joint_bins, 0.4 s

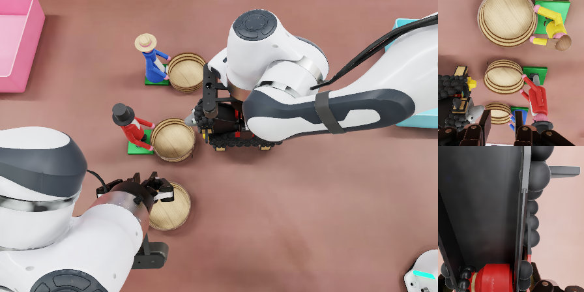R joints 30 25 24 -112 -13 134 -31, 364 -36 129, 0 0 -100, 100 6 0, 73. L joints -77 -25 -7 -154 40 125 69, 168 165 262, 57 4 -82, -6 100 0, 26. Camera -4 -1 896, 36 3 -93, 3 -100 -2

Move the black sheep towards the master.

128 126 129 130 129 123 128 254 130 133 128 130 133 131 125 75
